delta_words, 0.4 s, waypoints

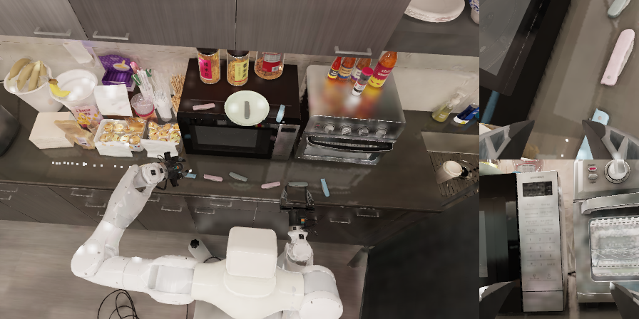R 269 1094 488, 2 -19 98, 100 7 -1, 76. L -214 1105 595, 45 70 55, 27 49 -83, 38. Camera 1216, 2 87 50, 100 -2 0

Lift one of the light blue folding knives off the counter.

L left 13 down 19 away 5 tipnear 14 cw 7 tipleft 21 close 1
